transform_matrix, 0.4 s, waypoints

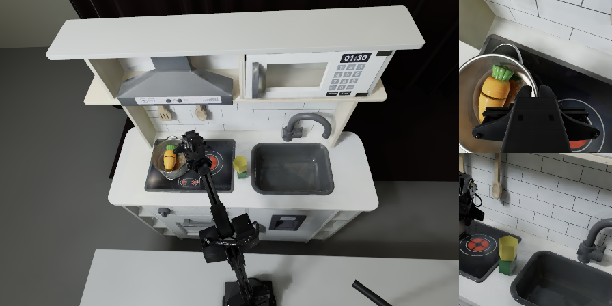R 413 170 102, 42 31 -85, 35 -92 -16, 9. Camera 0 0 775, 50 5 -86, -1 -100 -7
matrix: 0.836 0.353 0.420 0.413 0.234 -0.922 0.310 0.170 0.496 -0.161 -0.853 0.102; gripper: 0.009

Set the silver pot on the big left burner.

matrix: 0.837 0.360 0.412 0.413 0.238 -0.918 0.318 0.172 0.492 -0.168 -0.854 0.097; gripper: 0.029
